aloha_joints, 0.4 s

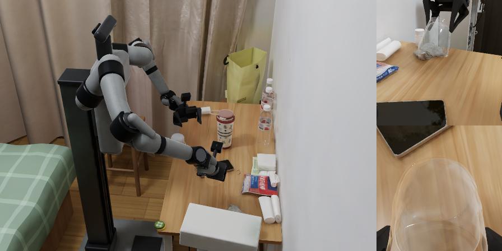R joints -53 56 -73 -90 31 6 -45, 425 -150 140, 4 61 -79, 99 -15 -6, 64. L joints 11 80 -37 -108 45 -52 -41, 303 162 165, 37 -93 0, -93 -37 1, 88. Camera 474 -1535 1319, -9 82 -56, 99 11 0
[0.185, 1.400, -0.641, -1.892, 0.783, -0.907, -0.717, 0.98, -0.918, 0.981, -1.281, -1.578, 0.547, 0.108, -0.777, 0.72]

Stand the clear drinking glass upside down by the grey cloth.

[0.217, 1.369, -0.601, -1.728, 0.919, -0.987, -0.826, 1.00, -0.996, 0.849, -1.308, -1.548, 0.482, 0.376, -0.747, 0.26]
